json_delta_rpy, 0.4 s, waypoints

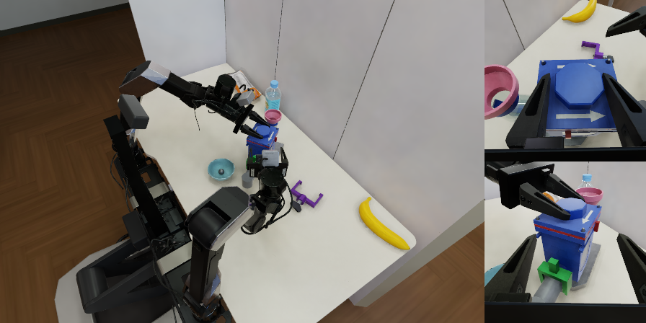R 355 -111 179, 52 85 2, 85 -52 1, 90. L 394 -31 184, 52 -79 -33, -83 -55 0, 56. Camera -15 -563 831, 34 54 -77, 85 -53 0

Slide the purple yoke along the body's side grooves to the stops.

{"right": {"position": {"x": 0.2, "y": 0.0, "z": -0.1}, "grip": 0.93}, "left": {"position": {"x": -1.1, "y": 1.1, "z": 0.4}, "rotation": {"roll": 0.0, "pitch": 0.0, "yaw": 0.4}, "grip": 0.59}}
